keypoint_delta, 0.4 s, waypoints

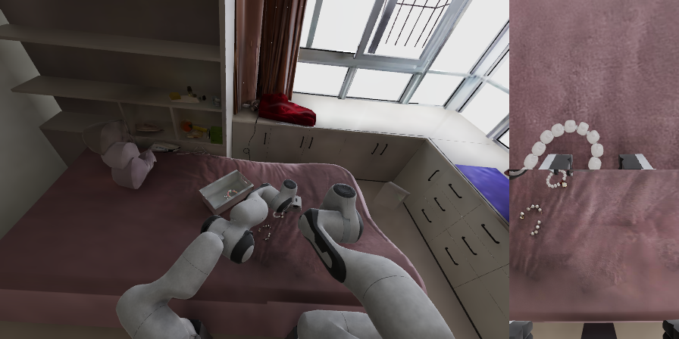R 291 792 436, -2 100 4, 100 2 -5, 78. L 205 1103 746, 0 100 9, 99 2 -14, 29. Camera 1148, 2 71 71, 100 -3 0

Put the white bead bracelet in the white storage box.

L499517501507498502497499501
